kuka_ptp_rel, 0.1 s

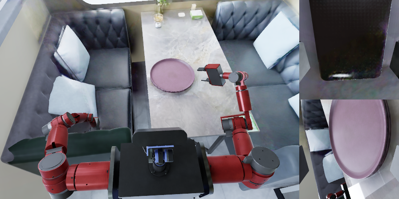R joints 164 -78 70 51 59 -73 -128, 656 -352 452, 59 61 -54, -31 -45 -84, 78. L joints -150 -71 -114 -33 36 -31 86, 436 454 35, 0 10 -99, 100 2 0, 77. Camera -151 31 1366, 56 -1 -83, -5 -100 -2

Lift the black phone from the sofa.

R: GRIP(78.0)
L: PTP_REL {A1 0.47, A2 -0.23, A3 -0.21, A4 0.85, A5 -0.15, A6 -0.30, A7 0.20}
L: GRIP(77.8)
